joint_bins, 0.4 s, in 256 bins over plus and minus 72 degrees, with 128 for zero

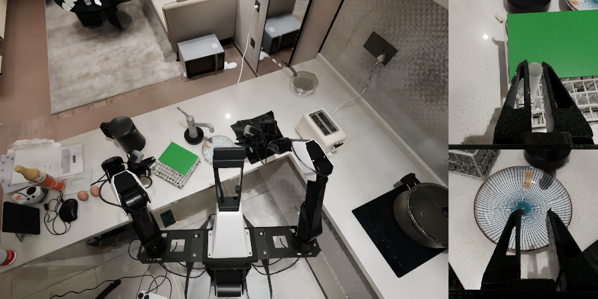R joints 25 101 -68 -13 38 -35, 405 -54 155, 27 86 -44, 95 -30 0, 20. L joints 38 76 -25 -29 -69 34, 317 346 159, 73 -54 -43, -60 -80 0, 10. Camera -96 26 1042, 46 -1 -89, -2 -100 0

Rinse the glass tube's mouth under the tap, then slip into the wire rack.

128 128 128 128 128 128 56 131 133 130 125 124 134 0
